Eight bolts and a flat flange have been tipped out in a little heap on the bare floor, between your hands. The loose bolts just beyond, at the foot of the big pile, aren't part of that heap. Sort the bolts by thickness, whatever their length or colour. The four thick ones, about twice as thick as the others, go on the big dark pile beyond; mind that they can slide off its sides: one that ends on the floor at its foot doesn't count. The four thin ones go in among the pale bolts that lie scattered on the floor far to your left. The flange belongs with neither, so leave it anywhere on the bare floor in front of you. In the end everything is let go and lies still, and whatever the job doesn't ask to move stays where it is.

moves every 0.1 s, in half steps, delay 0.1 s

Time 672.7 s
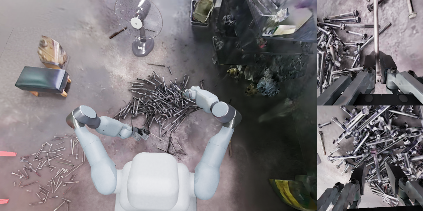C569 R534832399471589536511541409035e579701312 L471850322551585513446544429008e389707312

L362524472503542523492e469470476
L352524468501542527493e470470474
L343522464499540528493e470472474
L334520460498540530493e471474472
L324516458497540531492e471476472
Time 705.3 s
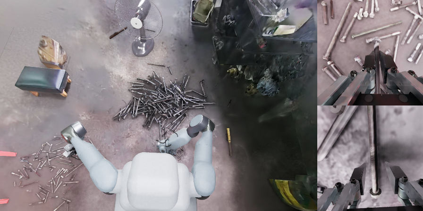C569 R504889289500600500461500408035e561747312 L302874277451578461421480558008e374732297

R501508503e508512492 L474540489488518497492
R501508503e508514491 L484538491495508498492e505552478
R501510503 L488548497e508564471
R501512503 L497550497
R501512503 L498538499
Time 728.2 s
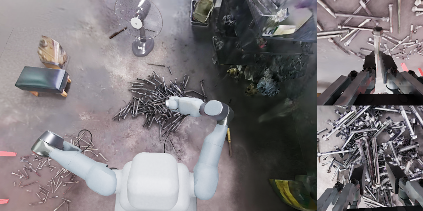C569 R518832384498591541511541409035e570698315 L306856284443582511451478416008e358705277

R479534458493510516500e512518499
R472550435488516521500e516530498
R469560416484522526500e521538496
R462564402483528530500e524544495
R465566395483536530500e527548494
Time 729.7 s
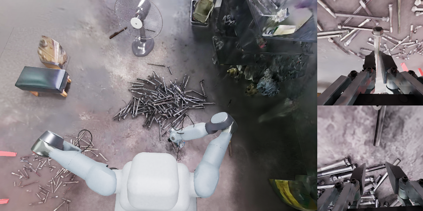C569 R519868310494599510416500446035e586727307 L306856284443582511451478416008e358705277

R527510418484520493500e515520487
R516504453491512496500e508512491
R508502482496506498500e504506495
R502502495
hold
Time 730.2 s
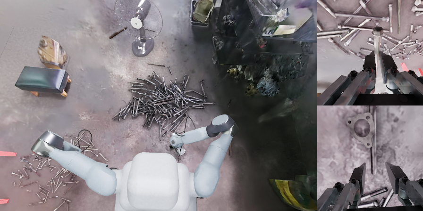C569 R524870295500600501410500457035e588731305 L306856284443582511451478416008e358705277

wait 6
L505518478499494493492e497508497
L517550431497482477492e494522493
L526570400497472466492e493532490
L518552419499476473492e494528493
L506522467500490489492e499514497
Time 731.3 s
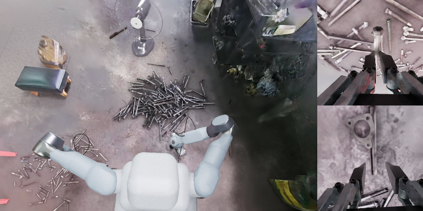C569 R524870295500600500409500457035e588731305 L310866270457590503460484410008e357709276

L500504500
L501500507
L500500504
L500500504
L500500504
L500500504
L500500504
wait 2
R498526504 L501520503
R498552505 L501540503
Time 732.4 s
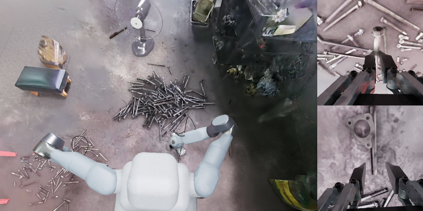C569 R524871295500600501409500458035e587732305 L310868268459591503462485409008e357711275

R496568505 L501554498e491550476
R499568502498502499500 L499556493e496554483
R500562500 L498552495
R500556500 L498548499
R498542499 L498540499
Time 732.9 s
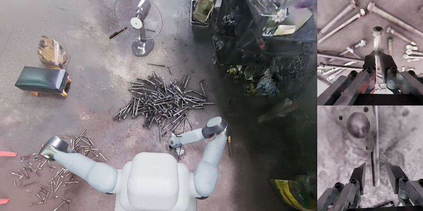C569 R523885296500600500409500459035e583741305 L311880268459591503462486409008e357722274

R501530498 L497534497
R499522497 L499528497
R499522497 L501522498
R499514497500498500465 L501512498498500499515
R499506497500498500465 L503504499501500498515
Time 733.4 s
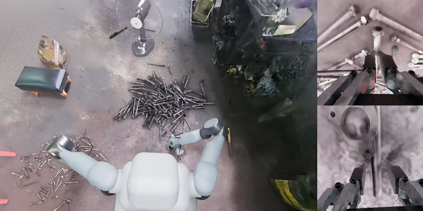C569 R524892296500600500409500459030e580746305 L310887268459591502462485409009e360730277

R496500498502498501475 L503502499500500500512
R498500499500498500484 L502502496
R498500499500498500484 L502502496
R498500499500498500483
hold
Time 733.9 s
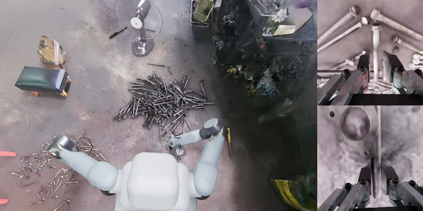C569 R524892296500600500409500459017e580746304 L310887268459591503462486409021e360731277

R486494492 L511478496
R473488486 L519458497
R469468486 L524438504496498498506
R472450494 L529428513490498498506
R484416512 L530416531487498499505
R493394521 L532410536486500498500
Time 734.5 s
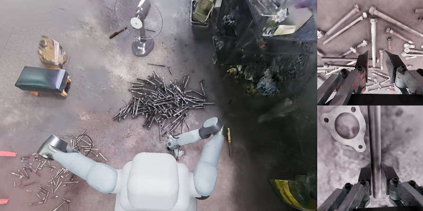C569 R520888294501600500409501459017e579745306 L313876269458591499462481409026e357718274

R494398524 L523432528490500498500e493432477
R492412518 L515456520494500499500e491458472
R496422514 L514470508494498499500
R494448508 L512480507
R494452508 L505492504e493494482
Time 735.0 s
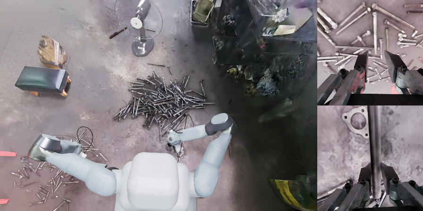C569 R520865299501600500409501459017e586728307 L318861275458590490462473412027e356703272

R497448507 L503500493e487502470
R496444514 L505502498
R497454512 L505500504
R498464505 L504502500
R498470505 L503502497e492502479
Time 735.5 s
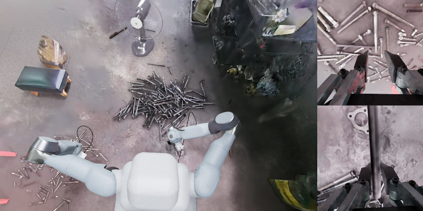C569 R520854301501600500409501459017e589721306 L318860275458590490462472412027e355703269

R497474503 L503502497e490504474
R498478504 L504502500
R497482503 L505500504
R498482504
R498482504
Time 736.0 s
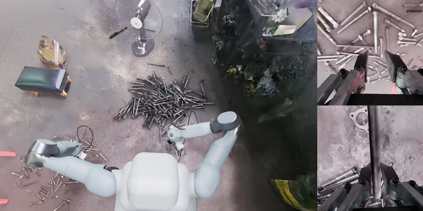C569 R520849302501600500409501459017e590718306 L318860275458590490462472412027e354703266

R499482502 L503502497e495502482
R497488501 L503502497e495502482
R498494499 L504502500
hold
hold
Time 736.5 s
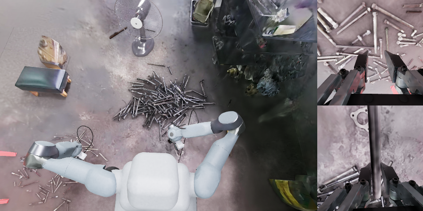C569 R520847303500600500409501459017e591716305 L318860275458590489462472412027e353704264

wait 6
R495502511502504501490e497502501
R486504542505516502490e493506506
R475508587511530505490e485514509
R463510628515544506490e476522514
R458508659518560508490e471530516
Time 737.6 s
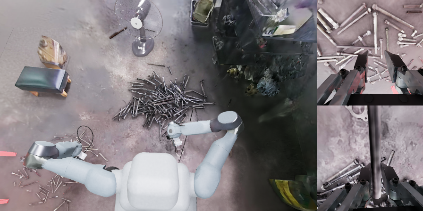C569 R516847313498600505404500473017e589718306 L318860275459590489462472412027e353704264

R459502683519570511490e466534518
R465494694519578513490e464538517
R475488696518586514490e460540515
R485484683512590516490e461542514
R499486666507590518490e460542511
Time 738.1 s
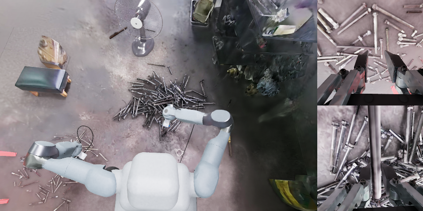C569 R507846357497598521408489538017e581726310 L318860275459590489462472412027e353704264

R511488645505588519490e461540509
R519492615499584517490e464536508
R520498588495574515490e464534506
R518502563494562513490e470530504
R517504540493546510490e479522502
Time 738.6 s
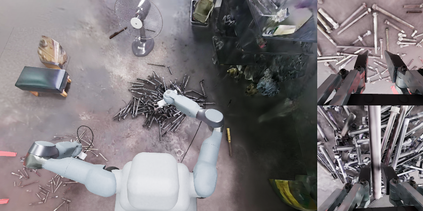C569 R509843386498597522458479588017e573734312 L318860275459590489462472412027e353704264

R510504522495528507490e487514501
R504502511499512502490e493506501
R497502503
R496502500
R496502500
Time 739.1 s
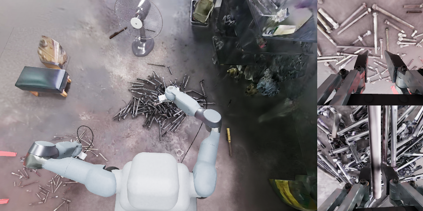C569 R512844390498598520475480595017e570737312 L318860275459590489462472412027e353704264

hold
hold
R488528497500504500490
R479552493500506500490
R480568487
R490566493500504500490
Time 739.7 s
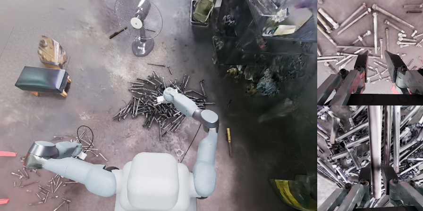C569 R509850390498598520477480595017e567740312 L318860275459590489462472412027e353704264

R501550498
R503538499
R502520501500500500514
R502508501501498498514
R502502501501498498512
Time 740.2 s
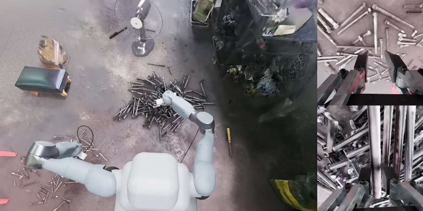C569 R508859389498598520479480596021e563746311 L318860275459590489462472412027e353704264

R502500501500500500505
hold
hold
hold
R504476495
R507452490
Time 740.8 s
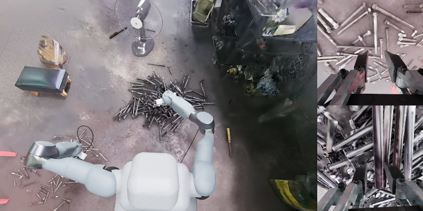C569 R508859389498598520479480596030e564745311 L318860275459590489462472412027e353704264

R525428489500498500506
R539422486500498500506
R562416488501500498505
R568412484
R556426487
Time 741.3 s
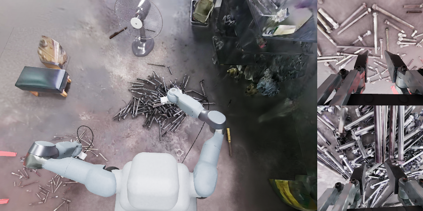C569 R518841386499598520478480596035e577736310 L318860275459590489462472412027e353704264

R542444490
R517472490
R506490496
hold
hold
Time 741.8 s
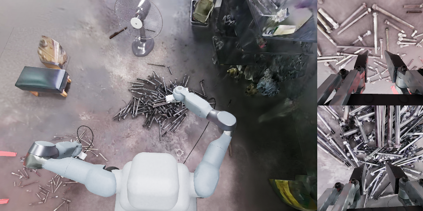C569 R526832385499598521478479595035e586729307 L318860275459590489462472412027e353704264

hold
hold
hold
hold
hold
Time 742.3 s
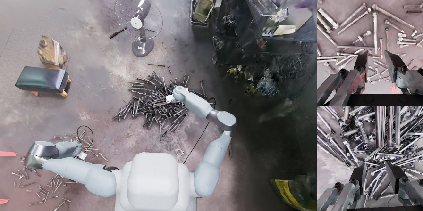C569 R526832385499598521478480595035e586729307 L318860275459590489462472412027e353704264

hold
hold
hold
hold
hold
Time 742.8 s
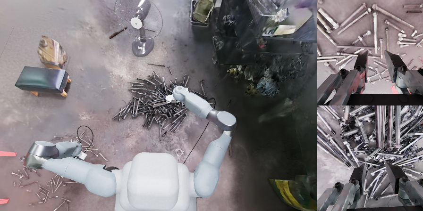C569 R525832385499598521478480595035e586729307 L318860275459590489462472412027e353704264

done
